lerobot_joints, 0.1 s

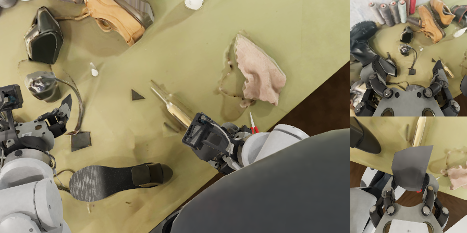R joints -108 -87 69 -129 -93 -18 82, 247 -84 73, 29 24 -93, 62 -79 -2, 75. L joints 90 -85 -92 -127 77 -6 -64, 451 229 224, 79 -15 -60, -16 -99 3, 121. Camera 196 47 1037, 16 -7 -99, -39 -92 0
{"right_j1.pos": -107.7, "right_j2.pos": -86.9, "right_j3.pos": 68.8, "right_j4.pos": -128.7, "right_j5.pos": -93.0, "right_j6.pos": -17.8, "right_j7.pos": 82.2, "right_grip.pos": 63, "left_j1.pos": 90.0, "left_j2.pos": -85.0, "left_j3.pos": -92.1, "left_j4.pos": -126.7, "left_j5.pos": 77.3, "left_j6.pos": -6.1, "left_j7.pos": -64.3, "left_grip.pos": 100}

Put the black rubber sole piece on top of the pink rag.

{"right_j1.pos": -102.1, "right_j2.pos": -86.7, "right_j3.pos": 77.8, "right_j4.pos": -126.6, "right_j5.pos": -86.5, "right_j6.pos": -20.5, "right_j7.pos": 86.0, "right_grip.pos": 54, "left_j1.pos": 90.0, "left_j2.pos": -85.0, "left_j3.pos": -92.1, "left_j4.pos": -126.7, "left_j5.pos": 77.3, "left_j6.pos": -6.1, "left_j7.pos": -64.3, "left_grip.pos": 100}
